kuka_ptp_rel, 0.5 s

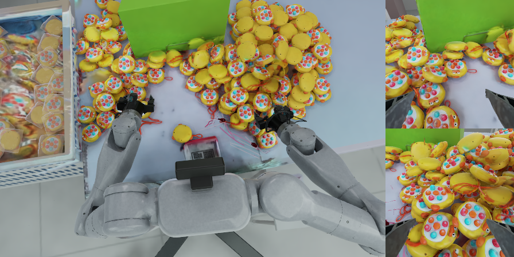R joints 12 27 -46 -133 67 14 -8, 348 -297 197, 78 22 -59, 26 -97 -2, 82. L joints 98 -54 -82 -127 -51 52 29, 453 201 202, 81 -11 -58, -15 -99 -2, 83. Camera -35 20 1224, 31 -2 -95, -10 -100 -1

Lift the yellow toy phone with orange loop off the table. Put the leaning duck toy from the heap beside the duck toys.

R: PTP_REL {A1 0.27, A2 0.64, A3 -1.06, A4 4.74, A5 11.40, A6 3.32, A7 4.60}
L: PTP_REL {A1 10.60, A2 -0.97, A3 -3.91, A4 -0.78, A5 -6.14, A6 -11.08, A7 -4.30}
